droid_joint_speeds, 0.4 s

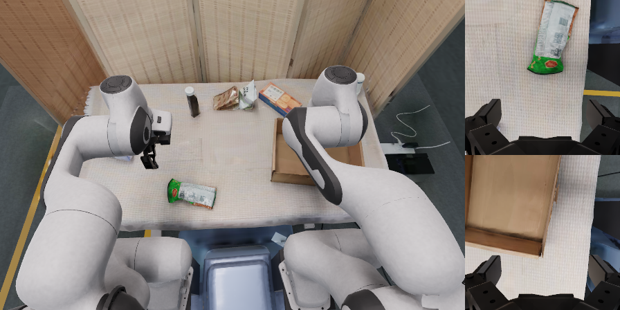R joints 1 -42 1 -153 -1 113 44, 335 -245 329, 3 -3 -100, -100 -5 -3, 85. L joints 0 -41 1 -154 -1 112 46, 327 248 317, 0 -3 -100, -100 0 0, 85. Camera -106 22 1108, 47 -2 -88, -4 -100 0

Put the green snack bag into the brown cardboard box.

[0.07, -0.08, 0.14, -0.05, 0.14, -0.07, 0.24, 0.48, 0.01, 0.09, 0.06, 0.06, 0.04, -0.01, 0.11, 0.51]
